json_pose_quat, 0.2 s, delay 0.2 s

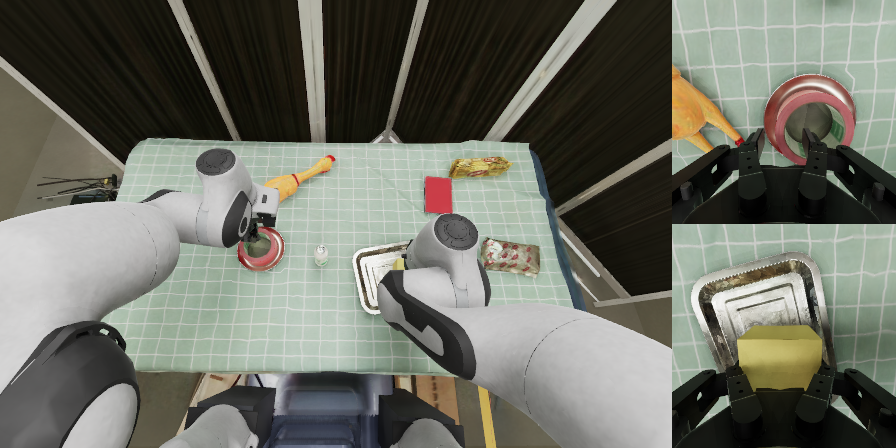R 408 -193 84, 0 -1 -100, -100 -1 0, 58. L 513 226 73, -1 1 -100, -100 -2 1, 44. Camera 228 -4 853, 37 1 -93, 6 -100 1
{"right": {"position": [0.408, -0.193, 0.084], "rotation": [0.002, 0.709, -0.705, 0.005], "gripper": 0.058}, "left": {"position": [0.513, 0.226, 0.073], "rotation": [0.001, 0.713, -0.702, -0.006], "gripper": 0.044}}

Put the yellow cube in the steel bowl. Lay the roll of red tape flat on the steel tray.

{"right": {"position": [0.408, -0.194, 0.084], "gripper": 0.017}, "left": {"position": [0.520, 0.226, 0.044], "rotation": [0.002, 0.713, -0.701, -0.003]}}
